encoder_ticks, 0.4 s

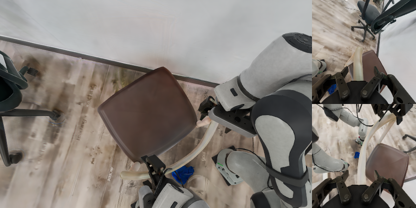R joints -44 -29 28 -86 39 48 -122, 285 -142 664, -19 36 -92, 83 56 5, 87. L joints 23 -67 -30 -114 -11 89 -76, 269 128 662, 58 29 -76, 80 -39 46, 87. Camera 330 50 1295, 17 -9 -98, -48 -88 0
1549,1713,2367,1071,2494,2593,660,87,2309,1288,1702,753,1920,3065,1183,87

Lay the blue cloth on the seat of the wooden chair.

1550,1717,2370,1076,2493,2587,664,87,2310,1294,1701,762,1920,3061,1185,87
